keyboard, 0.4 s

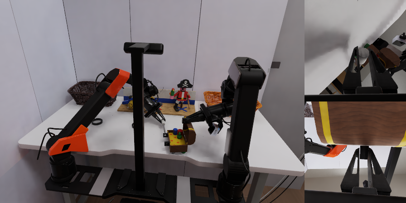R 149 384 685, -96 28 -3, 4 2 -100, 12. L 56 487 854, 64 58 -50, 70 -71 7, 15. Camera 520, 0 41 91, 100 -1 0

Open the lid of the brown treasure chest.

R> d7 f3 w1 k1 j5 x12 L> x15
